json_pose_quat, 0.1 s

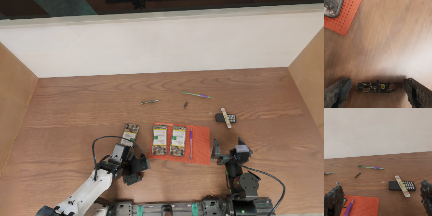R 240 -255 193, 100 -1 -5, -1 -100 -3, 92. L 171 131 16, 12 -39 -91, -97 -26 -1, 62. Camera 35 3 873, 48 0 -88, -3 -100 -2
{"right": {"position": [0.240, -0.255, 0.193], "rotation": [0.005, -0.723, 0.014, -0.691], "gripper": 0.092}, "left": {"position": [0.171, 0.131, 0.016], "rotation": [0.124, 0.776, -0.595, 0.170], "gripper": 0.062}}

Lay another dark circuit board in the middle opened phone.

{"right": {"rotation": [0.004, -0.722, 0.014, -0.691]}, "left": {"position": [0.169, 0.132, 0.014], "rotation": [0.121, 0.779, -0.593, 0.165]}}
